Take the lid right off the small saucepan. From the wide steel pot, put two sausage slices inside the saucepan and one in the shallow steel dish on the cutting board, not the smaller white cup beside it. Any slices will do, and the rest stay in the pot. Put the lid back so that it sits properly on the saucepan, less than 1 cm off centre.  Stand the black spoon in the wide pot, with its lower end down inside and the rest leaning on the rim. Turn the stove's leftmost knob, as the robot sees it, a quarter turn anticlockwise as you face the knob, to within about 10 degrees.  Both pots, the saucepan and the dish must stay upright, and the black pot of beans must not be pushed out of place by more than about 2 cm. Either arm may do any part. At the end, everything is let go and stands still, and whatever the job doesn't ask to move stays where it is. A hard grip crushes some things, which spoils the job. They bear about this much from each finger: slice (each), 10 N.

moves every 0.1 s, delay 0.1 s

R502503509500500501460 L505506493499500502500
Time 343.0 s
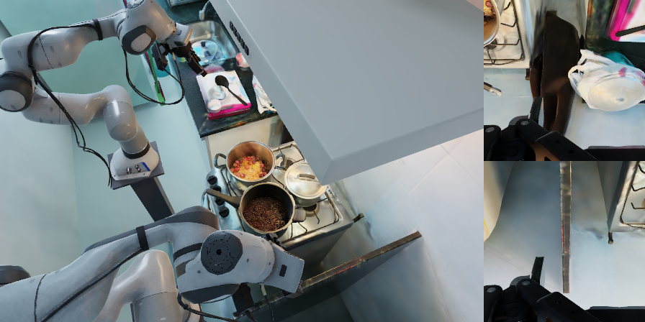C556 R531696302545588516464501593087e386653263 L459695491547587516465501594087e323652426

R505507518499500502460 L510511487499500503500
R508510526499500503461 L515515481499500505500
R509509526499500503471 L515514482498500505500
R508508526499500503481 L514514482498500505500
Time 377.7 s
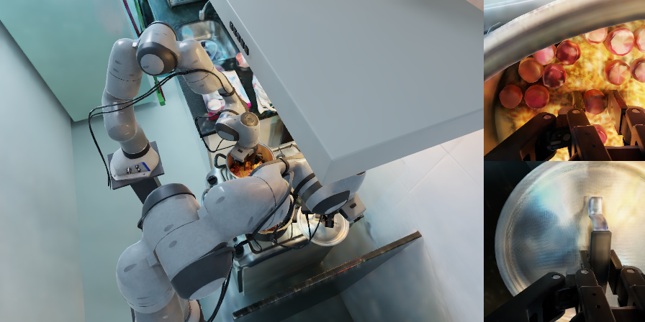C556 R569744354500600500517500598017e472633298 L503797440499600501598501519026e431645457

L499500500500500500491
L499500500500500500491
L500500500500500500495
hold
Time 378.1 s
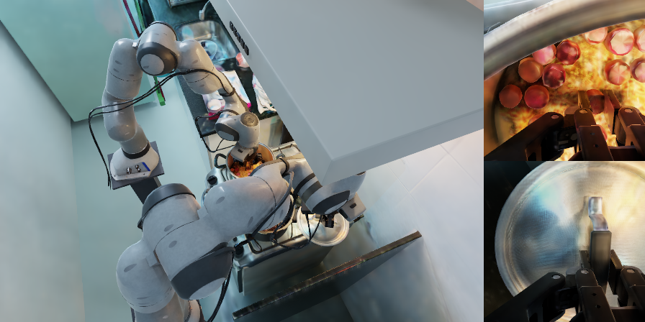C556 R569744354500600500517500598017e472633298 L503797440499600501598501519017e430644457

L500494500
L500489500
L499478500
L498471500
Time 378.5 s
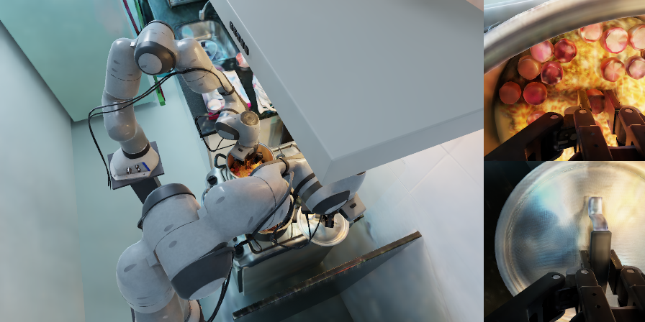C556 R569744354500600500517500598017e472633298 L503793440500600501598500519017e427642456

L498459500
L497452499
L497451499
L497455499
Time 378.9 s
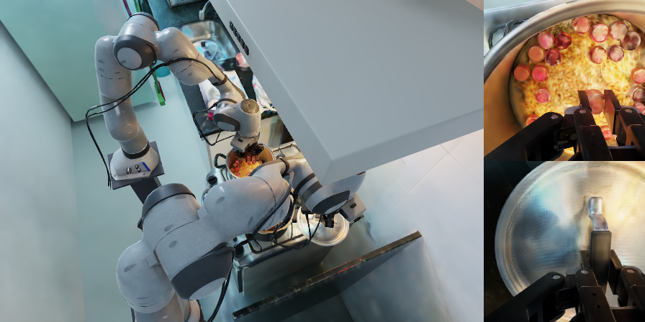C556 R569744354500600500517500598017e472633298 L503774440500600501598500520017e416635453

L498477499
L498494499
L499505499
hold
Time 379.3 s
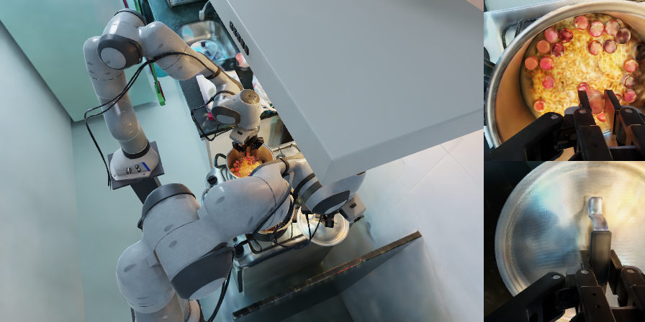C556 R569744354500600500517500598017e472633298 L503769440499600501598501520017e410632450

hold
hold
hold
hold
L507493496500497500500
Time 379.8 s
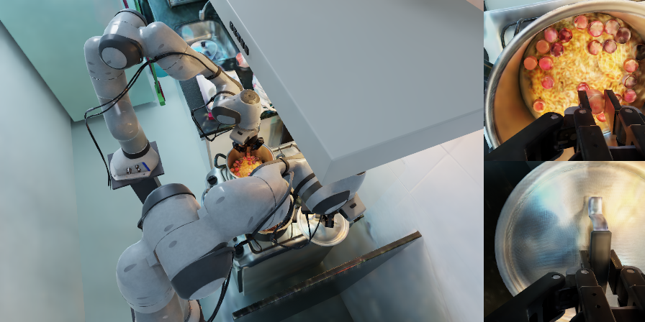C556 R569744354500600500517500598017e472633298 L503769440499600501598501519017e410632450

L514485493500493500500
L521482489500491500500
L522484488499490500500
L524490487499490500500
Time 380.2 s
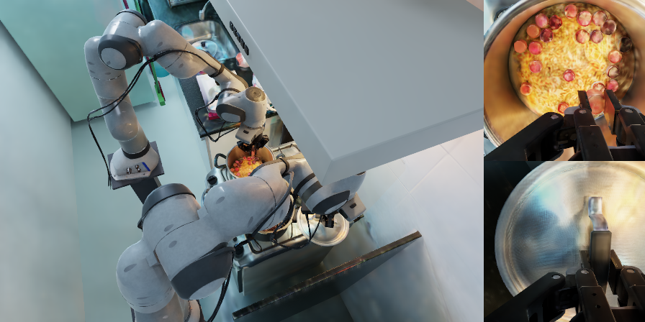C556 R569744354500600500517500598017e472633298 L510762436500600500595500531017e412633450

L525493488500490501500
L526496488501490501500
L527498488500489500500
L526500489500489500500
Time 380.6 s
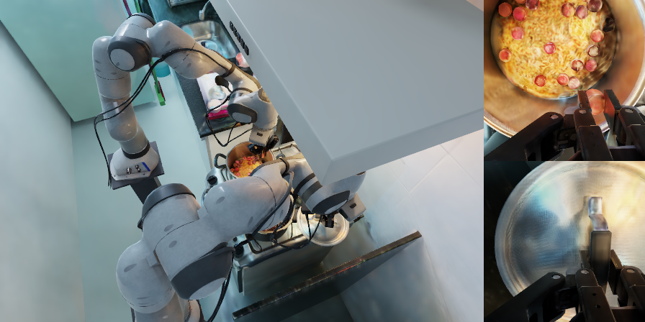C556 R569744354500600500517500598017e472633298 L521759431500600500589500546017e419636451

L526501489500490501500
L527501488501490501500
L527501488501490500500
L526502488501490500500
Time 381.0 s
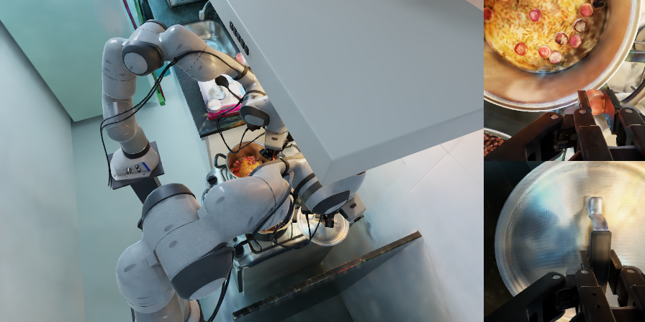C556 R569744354500600500517500598017e472633298 L531759426500600500581500559017e427641451

L526502488500489500500
L527502489500489500500
L527501489501490500500
L526501488501490501500
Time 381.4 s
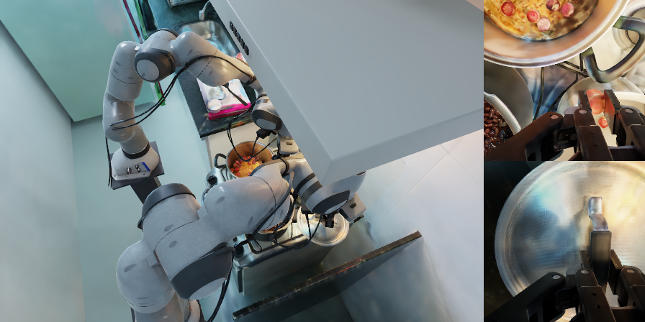C556 R569744354500600500517500598017e472633298 L542759421500600500570500571017e435648450

L527501487501490501500
L527502488500490500500
L527502489500489500500
L525506489501489500500
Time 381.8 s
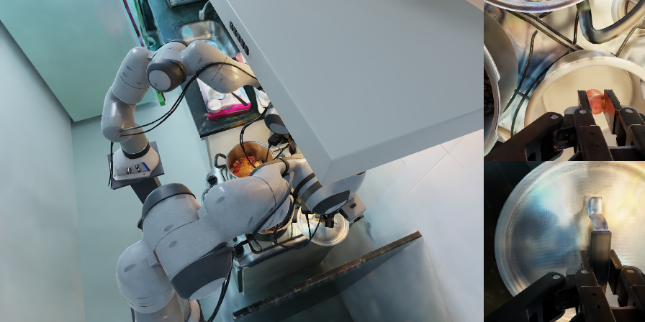C556 R569744354500600500517500598017e472633298 L553760416500600499558501581017e443656446

L525510488501490501500
L520519490501491501500
L516524494500492500500
L509527498500495500500
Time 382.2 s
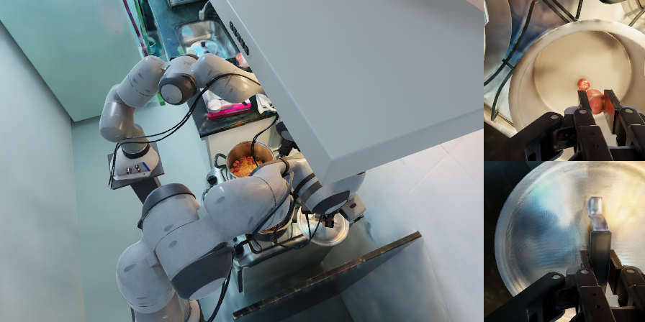C556 R569744354500600500517500598017e472633298 L561766412499600500546501589017e450666443

L505528498501496499500
L502529499501497500500
L502529498501497499500
L502529500
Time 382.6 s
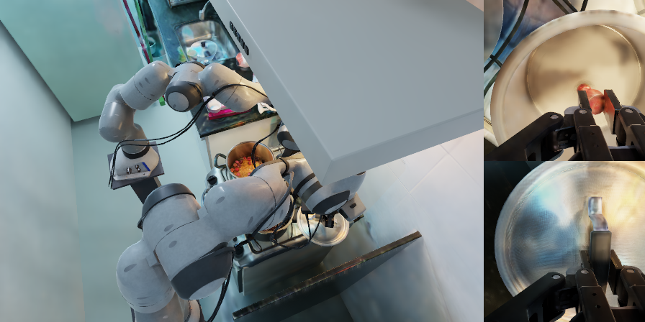C556 R569744354500600500517500598017e472633298 L561778412499600500542501591017e453672442

L502529500500498499500
L500529500
L501529500
L501523500
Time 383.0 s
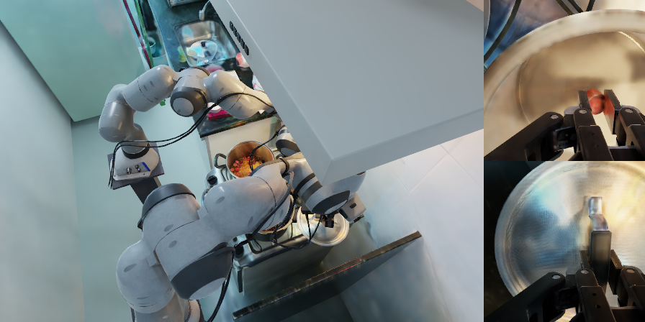C556 R569744354500600500517500598017e472633298 L561789412499600499540501592017e455677442

L502518499
L502514500
L501513500
L501509500501501500508
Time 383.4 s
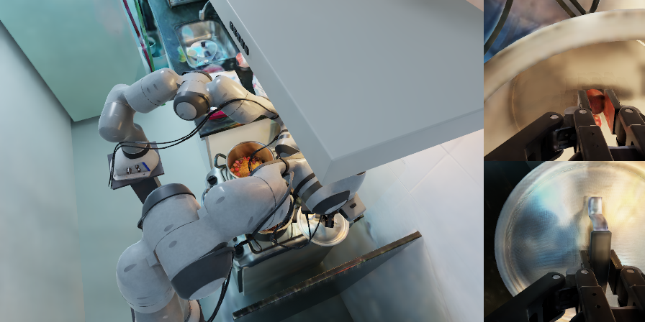C556 R569744354500600500517500598017e472633298 L562796412499600499540501592017e456680441

L501503500501500500508
L501500500501500500505
hold
L500492500
